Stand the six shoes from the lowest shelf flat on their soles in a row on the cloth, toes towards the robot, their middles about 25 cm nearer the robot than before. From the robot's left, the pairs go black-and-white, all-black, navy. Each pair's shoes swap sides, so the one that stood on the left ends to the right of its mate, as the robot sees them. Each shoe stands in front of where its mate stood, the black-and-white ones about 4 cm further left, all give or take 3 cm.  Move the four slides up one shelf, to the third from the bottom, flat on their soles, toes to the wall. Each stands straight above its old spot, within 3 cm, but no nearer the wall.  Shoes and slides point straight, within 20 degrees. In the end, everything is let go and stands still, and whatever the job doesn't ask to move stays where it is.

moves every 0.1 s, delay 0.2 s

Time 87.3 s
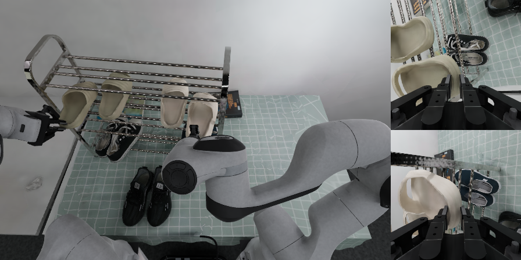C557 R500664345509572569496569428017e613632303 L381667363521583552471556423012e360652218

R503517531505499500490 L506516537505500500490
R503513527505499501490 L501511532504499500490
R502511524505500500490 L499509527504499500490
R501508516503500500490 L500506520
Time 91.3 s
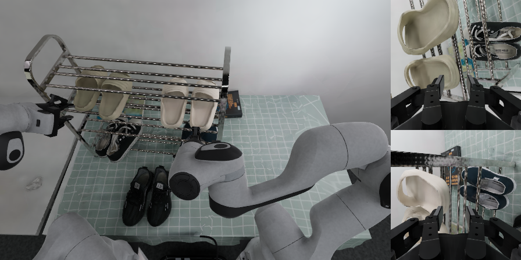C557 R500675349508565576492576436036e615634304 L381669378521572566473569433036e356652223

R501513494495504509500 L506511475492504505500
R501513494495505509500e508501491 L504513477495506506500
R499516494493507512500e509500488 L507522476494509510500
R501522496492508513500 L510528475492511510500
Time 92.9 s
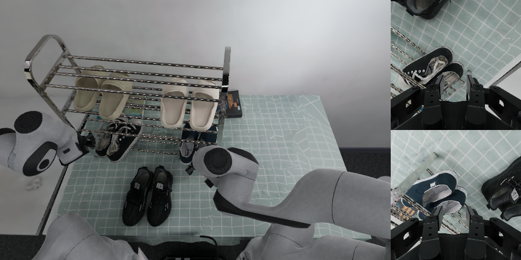C557 R501709346483589543423515439035e599615254 L390706359500597526414514450035e358645227

R500520514492508507500 L509522514493510505500
R499515513494507506500e476491511 L507517513495508504500
R499512509495505504500e476493505 L506514510496506502500
R499510508496503502500 L504511507496505501500
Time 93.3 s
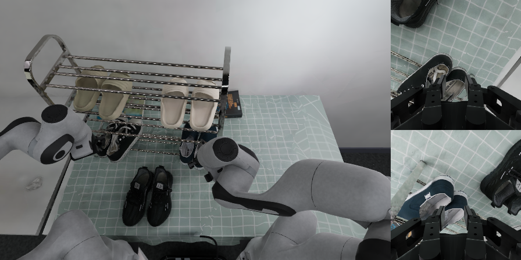C557 R502718352477591534413496451031e590611259 L393717365494599516406500465031e357637242

R500508507497502502500 L503509507497505501500e504490517
R499506506498502502500 L504507505497504501500e504491514
R499506504498502501500e486497502 L505507503498503501500
R499506504498502501500e484497501 L504506502498503500500
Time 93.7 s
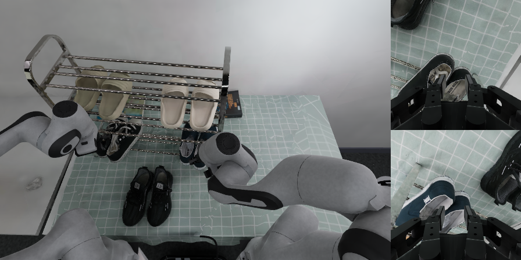C557 R502721355474591531411490455031e584609261 L394720368492599513405496470031e357633250

R499505505498502501500 L504506503498503500500
R500506505498501501500 L503506503497503501500
R499504503 L504505503498502501500
R498503502 L503503501
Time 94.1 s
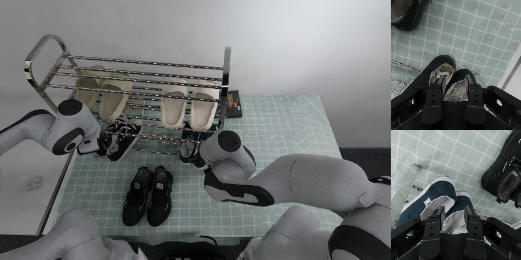C557 R502723357473592530410487459031e581609263 L395722370491599511404494474031e358631254

R498501500e493499498 L501501498
R499501500e493499498 L501501497
L502501497
R500502500 L503501497
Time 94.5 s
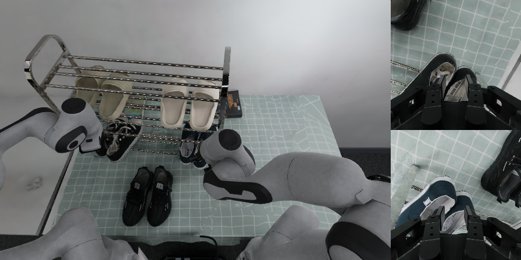C557 R502723357473592529410487458031e581608263 L395723370490599510404493474031e359630256

R500502500 L503501497
L502501497
L502500498
hold
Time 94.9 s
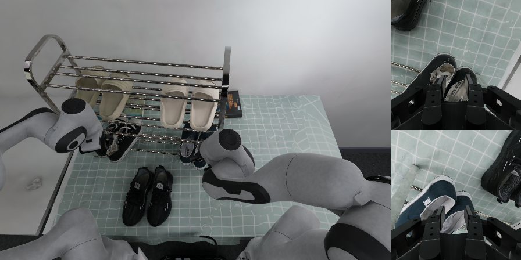C557 R502724357473592529410487458031e580608263 L396723370490599510404493474031e359630256

hold
hold
hold
hold
hold
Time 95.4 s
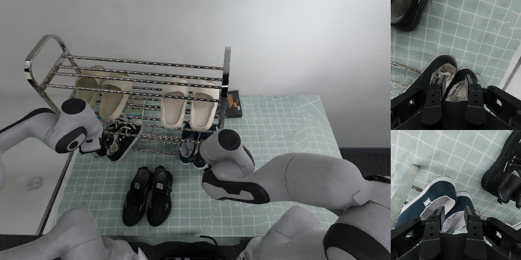C557 R502724357473592529410487458031e578608264 L396723370491599510404493475031e359630256

R496512504 L497513501500501500500
R492524507 L495525503
R489532510 L495534505
R489529510 L498532506
R491523509 L498528506
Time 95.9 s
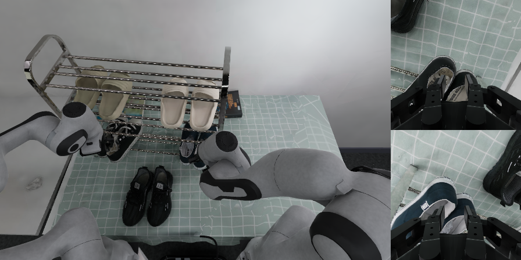C557 R500732359474592529410488458031e572608271 L394731370491599509403494475031e359630259

R493521507 L498525505
R495516505 L498519504
R497508503500501501478 L499510503500501500478
R499502501499501501478 L499504502500501500478
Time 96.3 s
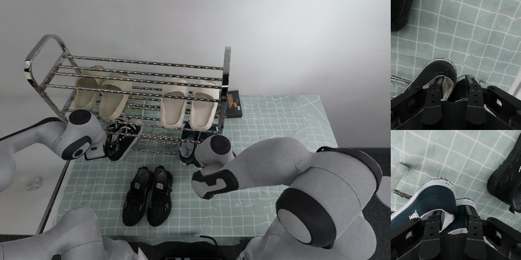C557 R497741362474592529410488458031e562608280 L394741371491599510403494475031e359629265

R501499500500500500473 L499500501500500506473
R500498499500499500481 L498499501500499513482
R500497497499500500488 L499498499499499511490
R500496497499500500489 L502496500500500504493
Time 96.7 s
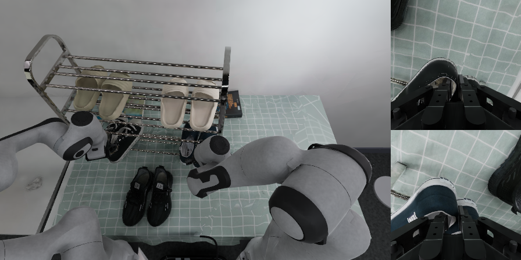C557 R497742363474592529410487459011e560609281 L393742371483598509404486476007e360628266

R497489488497500501490 L494490490498500498494
R495483480496500501490 L490484481496500499494
R496486484 L497487487
R500494496 L501495498
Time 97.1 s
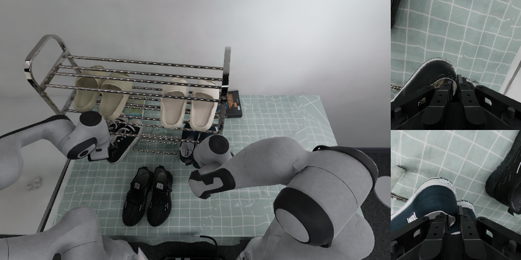C557 R495739358473593525410485459010e562608279 L391739367480598505404482476006e363625266

R501502502 L503500503
L500499503
R499497501 L499499503
R499497500 L500499502
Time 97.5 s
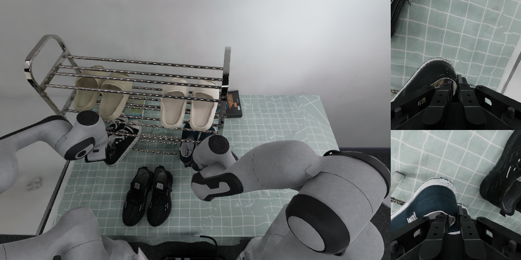C557 R496738357474593525410485460010e566608277 L392738366480598505405481477006e363626263

R499497500 L500500502
R499497500 L500500502
R499497500 L500499502
R499498500 L500499502
L500499502
L500499502
L500499502
